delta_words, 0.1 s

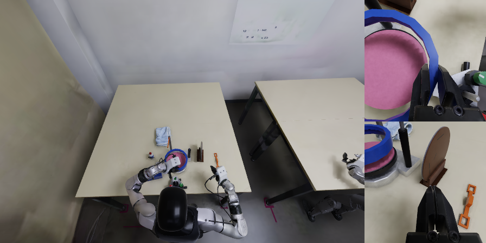R 178 938 350, -44 29 85, 88 -3 47, 0. L -41 946 343, 64 74 21, 26 4 -97, 12. Camera 1072, -1 79 62, 100 2 0

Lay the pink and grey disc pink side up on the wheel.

R right 22 down 1 away 3 tipnear 4 cw 5 tipleft 1 L right 4 down 8 away 9 tipaway 1 cw 1 close 12
